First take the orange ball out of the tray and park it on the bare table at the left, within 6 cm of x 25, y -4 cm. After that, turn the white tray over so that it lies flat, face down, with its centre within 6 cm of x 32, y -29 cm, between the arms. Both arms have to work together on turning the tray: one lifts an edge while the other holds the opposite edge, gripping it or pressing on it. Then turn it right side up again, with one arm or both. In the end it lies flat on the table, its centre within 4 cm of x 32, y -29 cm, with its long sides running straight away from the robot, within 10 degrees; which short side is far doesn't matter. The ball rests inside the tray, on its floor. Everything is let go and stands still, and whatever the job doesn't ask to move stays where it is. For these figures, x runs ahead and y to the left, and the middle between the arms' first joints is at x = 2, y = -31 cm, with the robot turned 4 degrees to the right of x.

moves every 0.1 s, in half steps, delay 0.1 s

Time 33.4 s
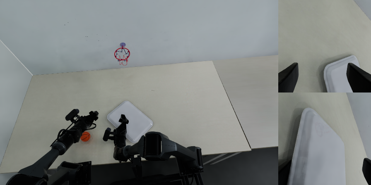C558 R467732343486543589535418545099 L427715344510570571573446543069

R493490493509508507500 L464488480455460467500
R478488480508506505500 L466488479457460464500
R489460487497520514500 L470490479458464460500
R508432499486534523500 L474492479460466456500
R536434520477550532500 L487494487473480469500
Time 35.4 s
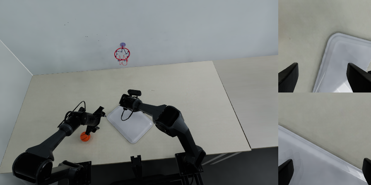C558 R496731366522593528595486471099 L443720338519593531548464580069

R544520524468564537500 L598554502499514506500
R542526522468564537500 L600556500499512506500
R531536513473554529500 L586548501502510504500
R519542508478542524500 L574540501504508502500
R506528501484526517500 L546522503504506500500
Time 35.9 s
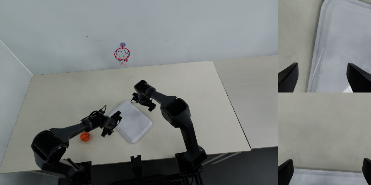C558 R506737372506600503575497434099 L463733337516595525557470576069

R500514496491514509500 L524508504
R499502492493508505500 L510500505
R499500492494506503500 L506498505
R499500492494506503500 L506498503
R501500492496506502500 L506498503
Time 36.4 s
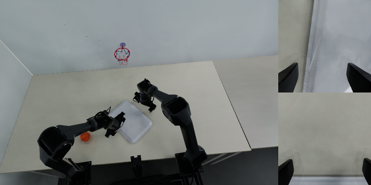C558 R506739372503600500573498431099 L466735337516595525558470576069

R501500494496504502500 L504498502
R500500496
hold
hold
hold
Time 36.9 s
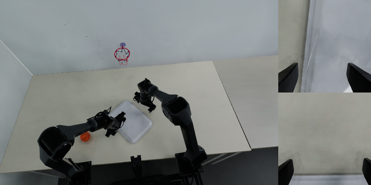C558 R505739372502600499571498430099 L466734338517595527558469575069

hold
hold
hold
hold
hold
hold
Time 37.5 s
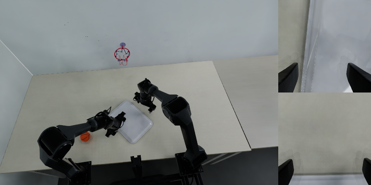C558 R506739372502600499571498430099 L466734338517595527558468575069

L496506500
L494510499
L492514499500502500500
L488518501
L488522501
L492522499
L494520499
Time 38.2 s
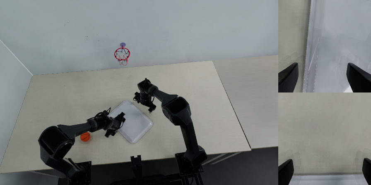C558 R506739372502600499571498430099 L465737338518595527559468574069

L496520500
L496520500
L496518500
L494518499
L494520497
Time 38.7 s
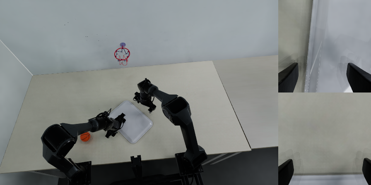C558 R506739372502600499571498430099 L466739338518595527559468574069

L494518497
L494520499
L500500500500500500500
hold
L498504498
